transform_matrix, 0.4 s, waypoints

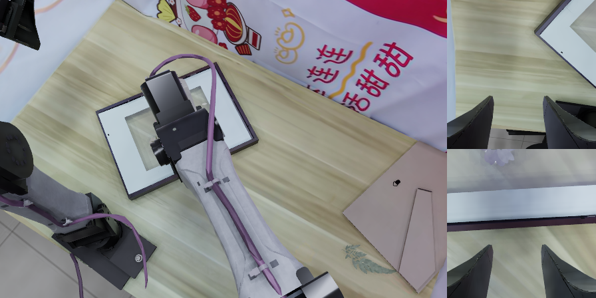R 226 157 84, 22 29 -93, 83 -56 2, 41. L 204 459 270, 36 5 -93, 18 -98 1, 42. Camera 103 2 699, 26 17 -95, 55 -83 0
right matrix: 0.518 0.827 0.221 0.226 0.776 -0.562 0.285 0.157 0.360 0.024 -0.933 0.084; gripper: 0.041
left matrix: 0.918 0.176 0.357 0.204 0.169 -0.984 0.051 0.459 0.360 0.013 -0.933 0.270; gripper: 0.042

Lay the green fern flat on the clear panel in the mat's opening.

right matrix: 0.293 0.949 0.116 0.239 0.892 -0.315 0.325 -0.002 0.345 0.008 -0.939 0.091
left matrix: 0.918 0.176 0.357 0.204 0.168 -0.984 0.052 0.459 0.360 0.013 -0.933 0.270
